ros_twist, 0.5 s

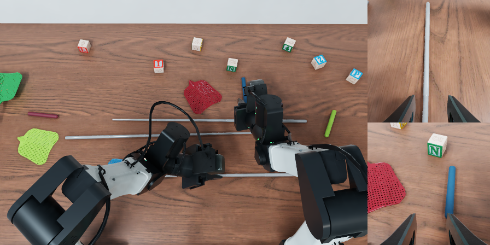R 429 -172 77, 83 17 -54, 19 -98 -2, 28. L 227 -87 74, 1 -84 -54, -100 0 -1, 30. Camera 3 -16 893, 41 2 -91, 1 -100 -2

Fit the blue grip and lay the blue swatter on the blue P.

right_twist: {linear: {x: 0.023, y: -0.018, z: 0.001}, angular: {x: -0.01, y: 0.00, z: -0.18}}
right_gripper: {position: 0.028}
left_twist: {linear: {x: 0.001, y: 0.001, z: -0.003}, angular: {x: 0.01, y: 0.00, z: 0.01}}
left_gripper: {position: 0.030}
